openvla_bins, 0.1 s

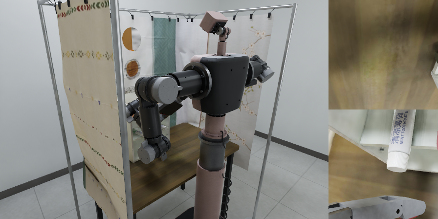R -119 101 1334, -74 59 33, 53 20 82, 106. L -42 272 1298, 18 74 65, -64 -42 65, 106. Camera 805, 0 -94 -34

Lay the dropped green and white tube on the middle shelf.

139 122 124 135 117 120 255 128 128 128 128 128 128 255
